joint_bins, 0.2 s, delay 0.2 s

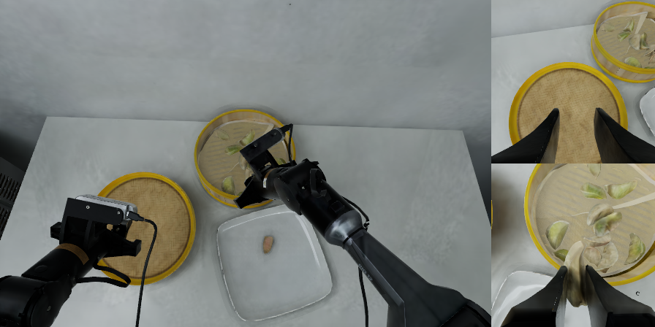R joints 33 112 -91 2 44 -4, 407 -13 138, 37 29 -88, 60 -80 -1, 17. L joints -10 62 -45 -3 32 4, 303 239 214, 67 -11 -73, -19 -98 -3, 32. Camera 149 0 777, 43 1 -90, 2 -100 -1

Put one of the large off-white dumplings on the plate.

139 115 148 121 121 142 33 128 128 128 128 128 128 80
